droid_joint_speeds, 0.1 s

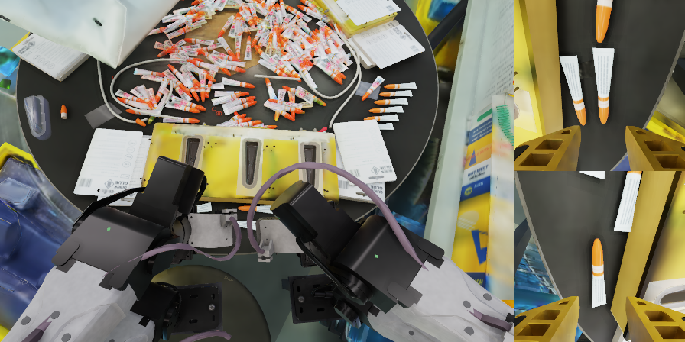R joints 42 43 22 -53 14 -53, 134 -102 63, 37 1 -93, 93 5 37, 34. L joints -23 48 26 -55 -5 68, 144 128 65, 25 1 -97, -97 1 -25, 32. Camera 49 15 568, 37 -6 -93, -7 -100 3

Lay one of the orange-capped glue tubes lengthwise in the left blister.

[0.06, 0.01, -0.01, 0.00, 0.03, 0.05, 0.73, 0.00, 0.00, 0.00, 0.00, 0.00, 0.00, 0.70]
